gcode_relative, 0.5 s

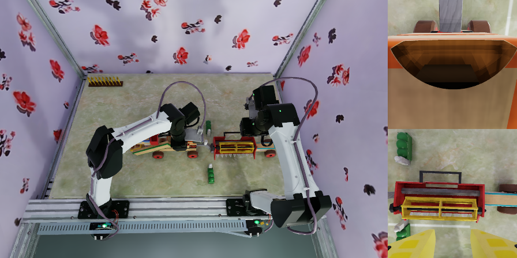R 247 -280 230, 32 2 -95, 7 -100 0, 31. L 259 -16 87, 1 -11 -99, -100 -1 -1, 31. Camera -121 -44 912, 48 -3 -88, -2 -100 2

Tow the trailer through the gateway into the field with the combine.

T1 G91 G1 X0.0 Y0.0 Z0.0 A0.0 B0.0 C0.0 S31.2
T2 G91 G1 X-0.2 Y59.2 Z0.5 A0.2 B0.1 C0.0 S0.0
